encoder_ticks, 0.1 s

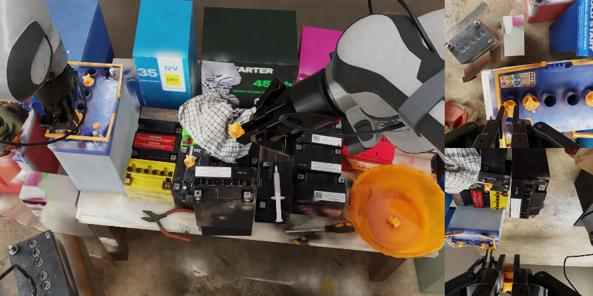R joints -2 -17 21 -135 62 119 73, 427 -23 363, -1 74 -67, -100 -4 -2, 14. L joints 28 0 -32 -125 0 125 -85, 531 309 242, 0 0 -100, 98 -18 0, 13. Camera 11 10 1049, 49 1 -87, 0 -100 -1
2027,1853,2286,514,2758,3397,2880,14,2365,2050,1682,631,2046,3465,1084,13

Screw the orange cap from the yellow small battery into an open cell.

2026,1852,2283,511,2777,3402,2894,0,2367,2049,1680,631,2046,3465,1084,0
